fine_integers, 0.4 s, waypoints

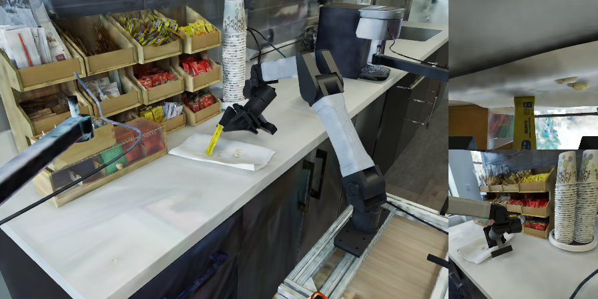R 460 -5 83, 21 77 -60, -96 29 4, 29. Camera -181 747 533, 57 -67 -47, -76 -65 0
46009,-467,8267,-13594,18751,7277,2895

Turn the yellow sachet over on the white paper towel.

45882,-1369,7459,-14089,18907,6870,2738
